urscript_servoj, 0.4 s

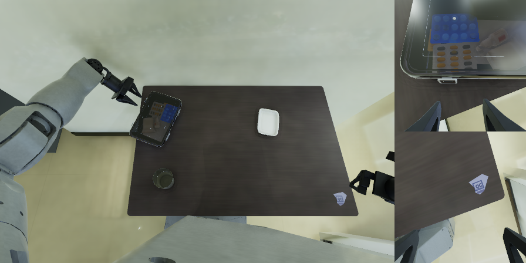R joints 59 -65 -29 127 -122 -47 -59, 279 -448 205, 9 -2 -100, -25 -97 0, 89. L joints 38 44 -54 -43 16 -32 83, 570 394 64, -16 -69 -71, -98 21 1, 44. Torso joints -186. Base. Head 8 69. Camera 153 67 826, 37 5 -93, 13 -99 0
servoj([1.0283, -1.1277, -0.5084, 2.2216, -2.1367, -0.8147, -1.0371]) # right
rq_move(3) # right
servoj([0.6711, 0.7752, -0.9404, -0.7482, 0.2839, -0.5659, 1.4421]) # left
rq_move(130) # left
set_torso([-0.186])
set_base([0.000, 0.000, 0.0000])
set_head([0.1360, 1.1968])

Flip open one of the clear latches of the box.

servoj([0.6713, 0.7699, -0.9404, -0.7462, 0.2815, -0.5659, 1.4403]) # left
rq_move(124) # left
